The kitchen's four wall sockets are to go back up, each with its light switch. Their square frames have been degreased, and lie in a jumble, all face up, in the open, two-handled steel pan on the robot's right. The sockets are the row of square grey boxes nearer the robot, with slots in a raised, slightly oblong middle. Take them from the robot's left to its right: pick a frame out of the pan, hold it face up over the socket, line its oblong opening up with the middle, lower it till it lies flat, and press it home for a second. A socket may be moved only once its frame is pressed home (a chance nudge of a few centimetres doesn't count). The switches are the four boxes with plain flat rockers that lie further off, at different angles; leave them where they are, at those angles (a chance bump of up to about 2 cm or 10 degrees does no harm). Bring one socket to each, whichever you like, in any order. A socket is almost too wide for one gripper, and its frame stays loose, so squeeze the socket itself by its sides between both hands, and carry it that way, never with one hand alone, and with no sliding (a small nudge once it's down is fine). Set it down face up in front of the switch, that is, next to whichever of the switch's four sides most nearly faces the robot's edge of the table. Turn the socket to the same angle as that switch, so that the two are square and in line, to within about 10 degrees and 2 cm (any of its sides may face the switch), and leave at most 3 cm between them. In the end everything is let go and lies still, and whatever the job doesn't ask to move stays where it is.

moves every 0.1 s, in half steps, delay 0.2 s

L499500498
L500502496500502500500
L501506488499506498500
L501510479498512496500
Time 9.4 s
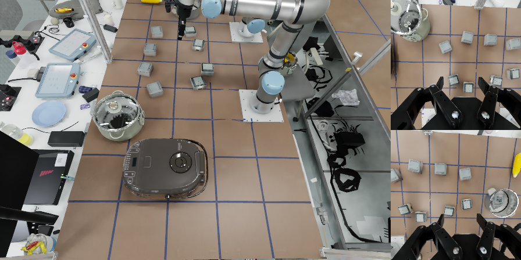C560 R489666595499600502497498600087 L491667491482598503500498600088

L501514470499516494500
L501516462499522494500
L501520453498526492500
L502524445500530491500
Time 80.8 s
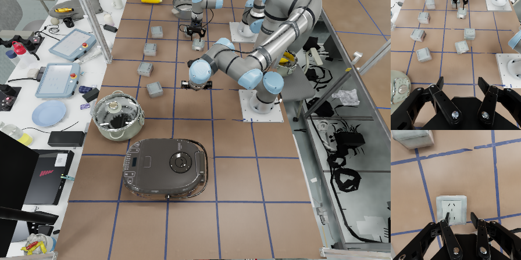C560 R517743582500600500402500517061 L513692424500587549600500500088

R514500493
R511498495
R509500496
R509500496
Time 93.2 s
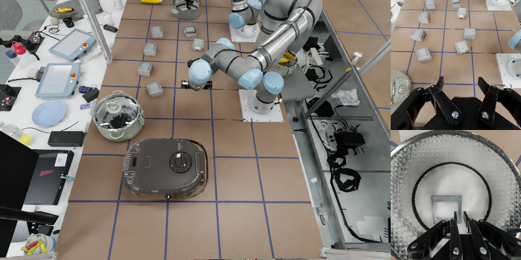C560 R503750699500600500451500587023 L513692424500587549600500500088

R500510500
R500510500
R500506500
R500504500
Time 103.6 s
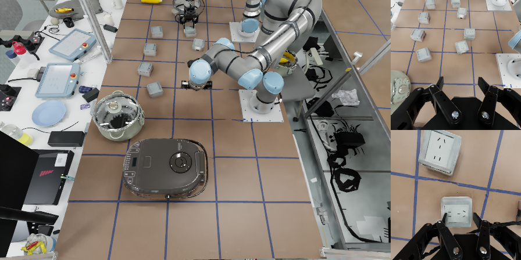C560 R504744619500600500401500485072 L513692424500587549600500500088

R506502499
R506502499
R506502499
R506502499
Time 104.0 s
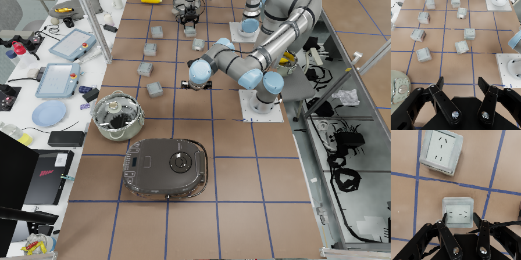C560 R505744619500600500401500485072 L513692424500587549600500500088

R504502500
R504502500
hold
R503502501
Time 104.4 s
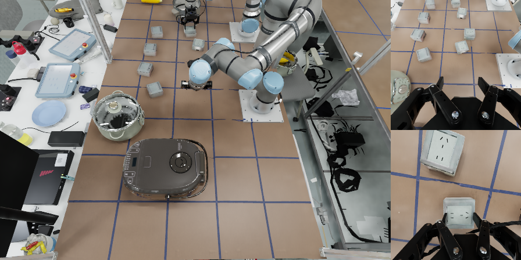C560 R506745619500600500401500485072 L513692424500587549600500500088

R500502500
R500504500
hold
hold
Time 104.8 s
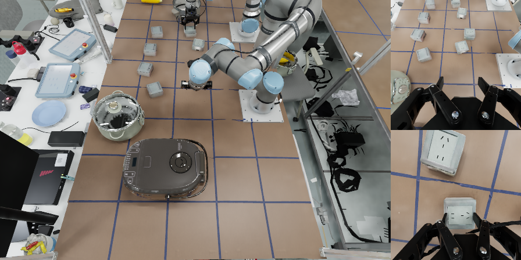C560 R506745619500600500401500485072 L513692424500587549600500500088

hold
hold
hold
hold
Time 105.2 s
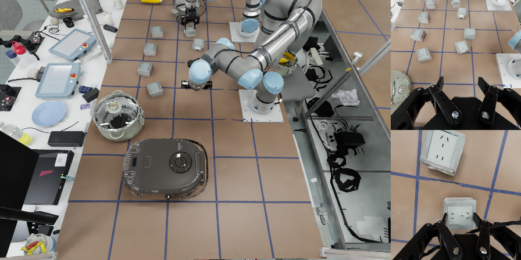C560 R506746619500600500401500485072 L513692424500587549600500500088

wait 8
R501472488
R503444474500502500500
R504422454500516500500
R504406436500530500500
R505406420500542500500
R506408408500550500500
R504432427500540500500
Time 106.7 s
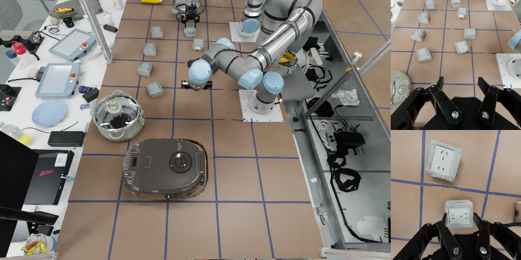C560 R507738614500600500401500490072 L513692424500587549600500500088

R504452449500528500500
R501472470500516500500
R500484487500508500500
R499490494
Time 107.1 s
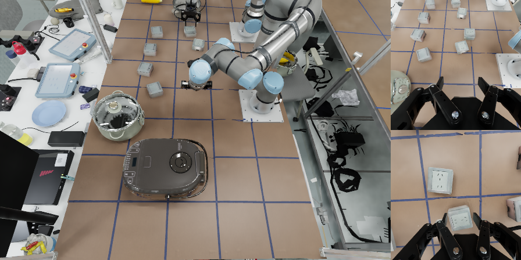C560 R507730605501600500400501507072 L513692424500587549600500500088

R498494496
R499496498
hold
hold
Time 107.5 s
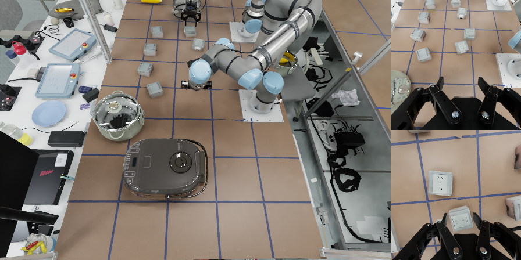C560 R507729604501600500400501510072 L513692424500587549600500500088

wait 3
R493502481498496501500
R475504426495490503500
R455510341487482504500
R446518241480472505500
R456516270482476504500
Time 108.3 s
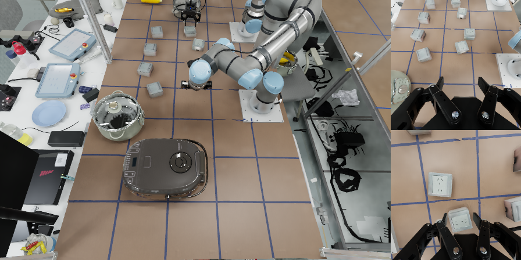C560 R506728601500600499400500508072 L513692424500587549600500500088

R472524199477468503500
R486520268482476500500
R514528201479470497500
R518524268483476497500
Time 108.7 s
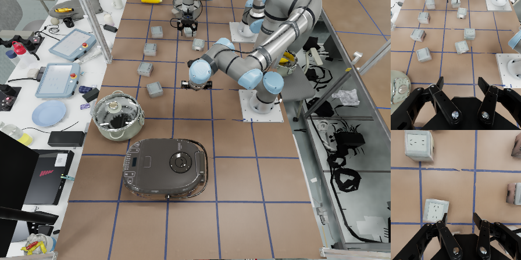C560 R500730572498600491400498497072 L513692424500587549600500500088

R548532209479470495500
R544526278485478496500
R574534238484474495500
R562526305487480495500
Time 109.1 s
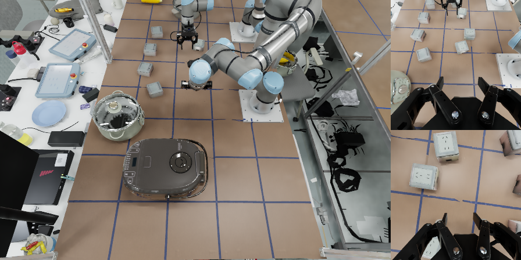C560 R502733541501599483401498486072 L513692424500587549600500500088

R579530294486480494500
R574526328488482495500
R558520373491488495500
R540514418496492495500
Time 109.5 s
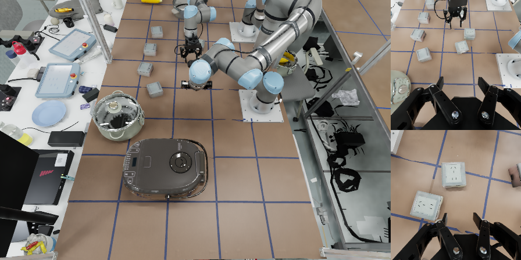C560 R510736514505597478403499476072 L513692424500587549600500500088

R523508455
R511506477
R506504490
R504504494
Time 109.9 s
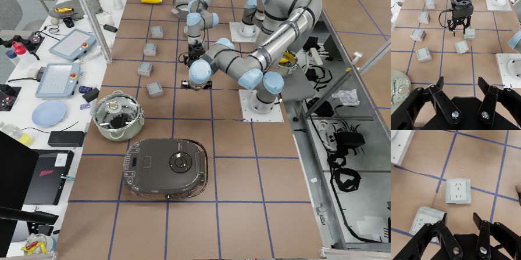C560 R515738502507597475404500472072 L513692424500587549600500500088

R504504498
hold
hold
hold
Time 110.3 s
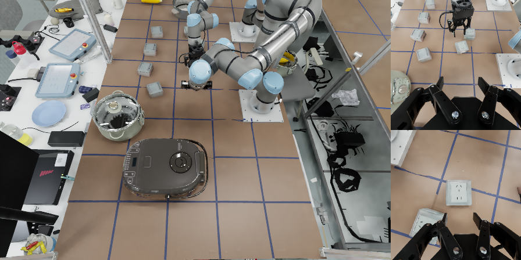C560 R516738501508597475404501472072 L513692424500587549600500500088

hold
L498510505503498501500
L495536521505494502500
L491576545508488503500
L491618573513482505500
L499654607518478505500
L512678637522472505500
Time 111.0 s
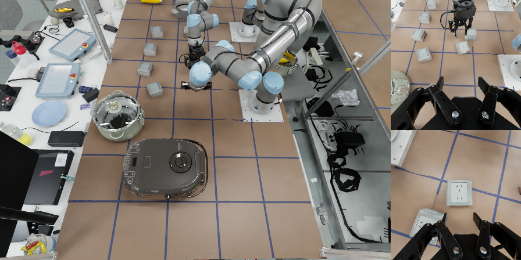C560 R516739501508597475404501472072 L512696426499586551600500502088

L528688662527470505500
L546684680529468506500
L542636644524476504500
L554620645523478502500
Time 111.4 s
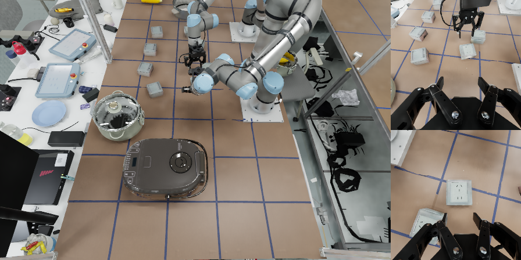C560 R516739501508597475404501472072 L513716441491581557599502513088

L561600637523480502500
L564584629521482501500
L555566607518486500500
L541542574512490501500
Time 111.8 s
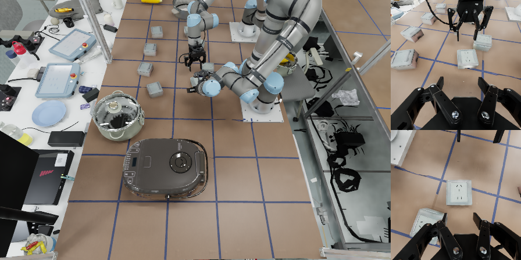C560 R516739501508597475404501472072 L519732459484575564597501523088

L524524544506494499500
L514512524
L506506513
L503502505
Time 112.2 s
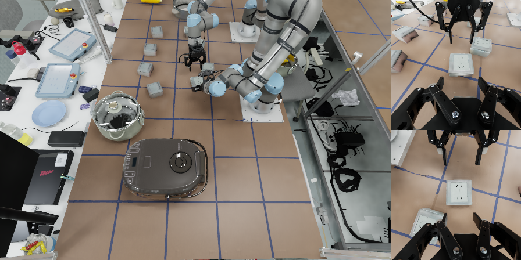C560 R516739501508597475404501472072 L524739469480571567596500528088

hold
hold
hold
hold
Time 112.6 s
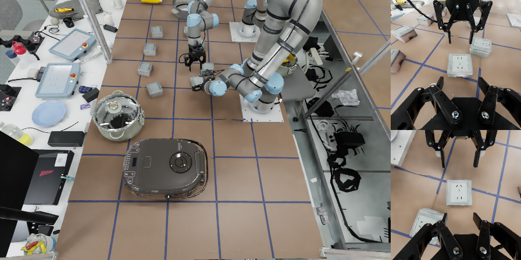C560 R516738501508597475404501472072 L525739470480571567596500528088

R501510497500500500471 L503510501501500502460
R502520495500498500471 L504520503501500502460
R501526493500498500471 L505526502500500500460
R503532492 L504530503
R504532494500500500481 L501530502500500500470
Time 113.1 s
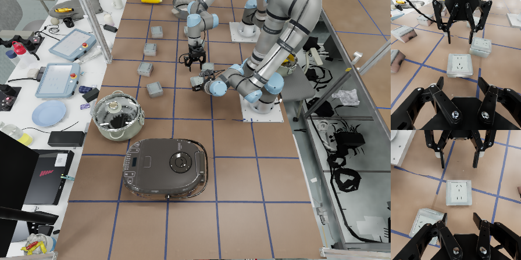C560 R516739501508597475404500472067 L525740470480571568596500528081

R504532494 L501530502500500500485
R505532496 L500528504
R505530496 L500526504
R503526496 L499522503
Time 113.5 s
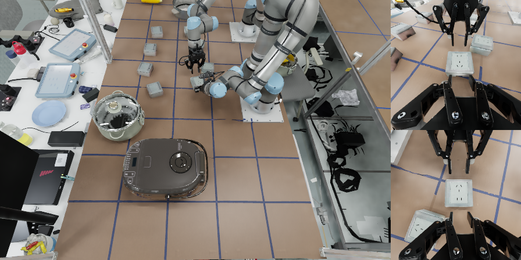C560 R516742500508597475404500472043 L525743471480571568596500528046

R504524498 L499520503
R504522498 L499518503
R504520498 L499518503
R504520498 L499516503
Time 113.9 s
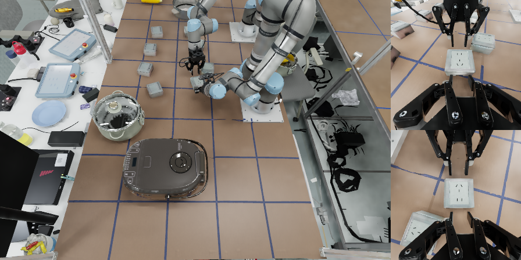C560 R516745499507597475404500472043 L525746471480571568596500528044

R504518498 L499516503
R504518498 L501514502
R504516498 L501512502
R504514498 L501510502
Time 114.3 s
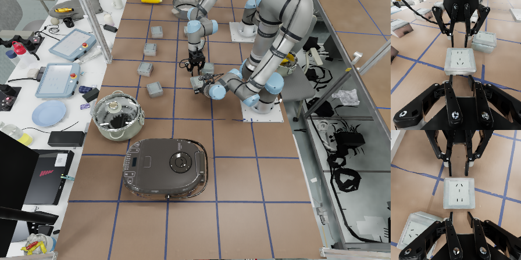C560 R516747499507597475404500472043 L525748471480571568596500528044

R504512498 L499508503
R503512496 L500508504
R503512496 L498508505
R505512496 L500508504
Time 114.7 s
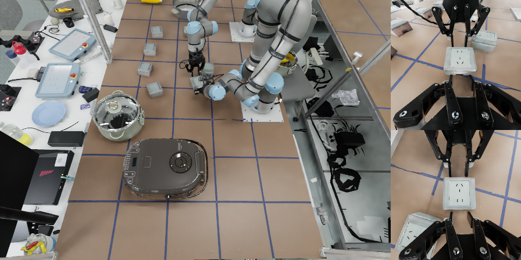C560 R516748499507597475404500472043 L525749472480571568596500528044

R505508496 L498506505
R504506494 L498504505
R504504494 L499502507
R503504492 L499502507
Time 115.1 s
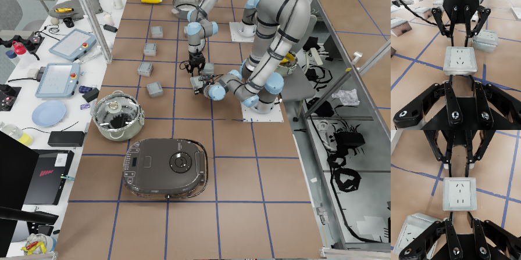C560 R516749498508597475404500472043 L525750472480571568596500528044

R503502492 L497502508
R503502492 L497502508
R503502492 L498502505
R502502495 L498500505
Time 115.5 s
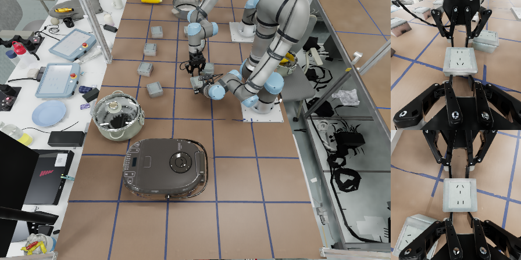C560 R517749497508597475404500472043 L524750473480571568596500528044

R503504496 L499500503
R503502496
R503502496
R503502496
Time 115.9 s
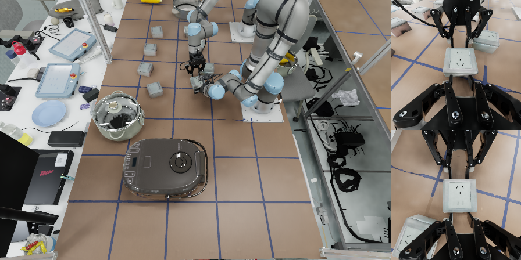C560 R517749497507597475404500472043 L524750473480571567596500528044

R503502496
R503502496
R503502496
R505498496 L501496502
R505494496 L501492502
R502484495 L499482503
R502472495 L496472502
R478458491 L474460497
R455450486 L453452494
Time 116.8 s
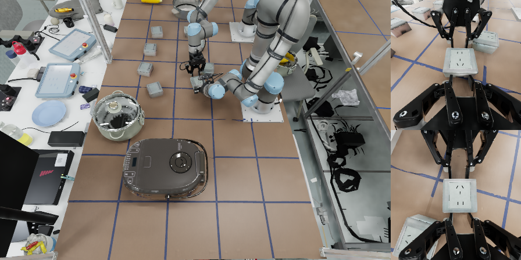C560 R517749497508597476404501472043 L524749474480571567596500528044

R436444483 L433446491
R424442482 L420442488
R417442481 L414442489
R414442480 L412440488
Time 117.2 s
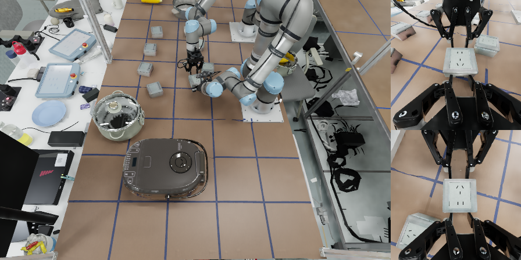C560 R512743496507597476404500472043 L520744473480571567596500528044

R434456483 L431454492
R456470488 L453468494
R476484492 L472482498
R490494494 L487492500
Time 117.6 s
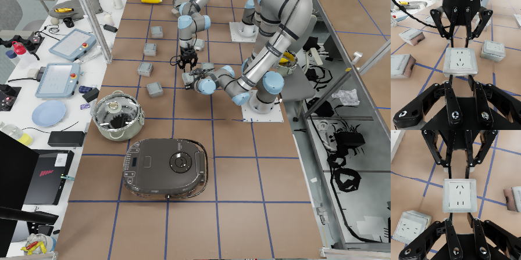C560 R502737495507597476404500472043 L510738471480571567596500528044

R496498495 L494496501
R500500496 L496498502
R500500496
R502500495
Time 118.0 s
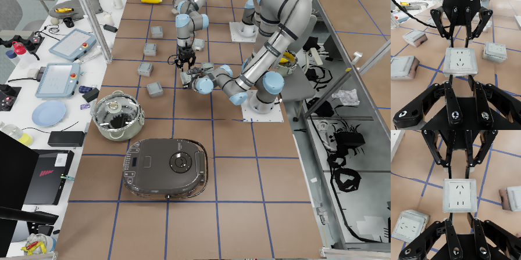C560 R500735494507597476404500472043 L508736471480571567596500528044

R503502496
R490504494498498501500 L489502501
R480508492 L478506500502498499500
R468510489498496501500 L468508498
R468510489 L468508498502496499500
R465510488499496498500 L463508498
R463512487 L461510497500496500500
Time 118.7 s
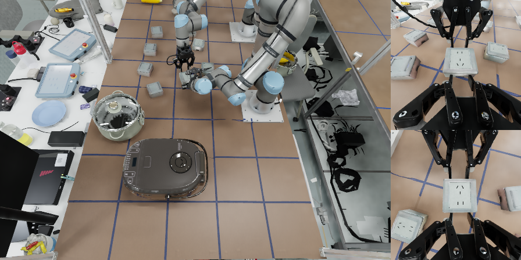C560 R498736494507597476404500471043 L506737470480571567596500529044

R461512488499494498500 L458510496
R465512488 L463510498500496500500
R463512489 L462510496
R463512487 L461510497503496501500
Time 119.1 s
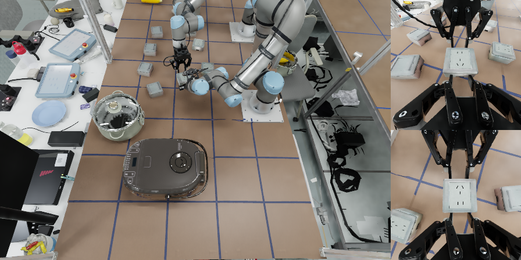C560 R493737493508597476405500470043 L501738470479571567595500531044

R460512486497496499500 L458510496
R465512488 L462510496503496501500
R463512489497496499500 L462510496
R463512487500496500500 L461510497500496500500
